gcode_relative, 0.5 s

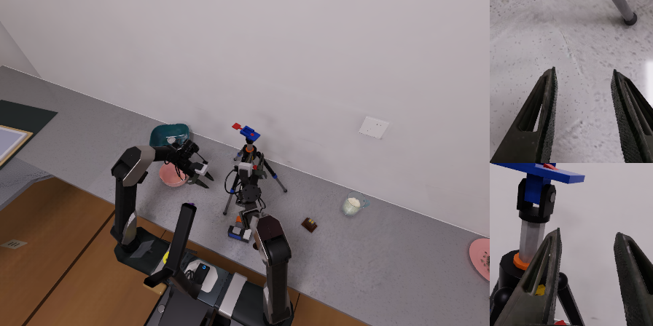R 407 -72 366, 95 14 26, 10 -98 18, 34. L 343 127 135, 7 -73 -68, -100 0 -10, 36. Camera -161 -277 1152, 54 24 -81, 41 -91 0

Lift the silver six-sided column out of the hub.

T1 G91 G1 X-1.8 Y48.1 Z-19.4 A7.9 B4.8 C-15.8 S34.4
T2 G91 G1 X14.8 Y-5.5 Z49.6 A-10.1 B-17.4 C-3.1 S35.6
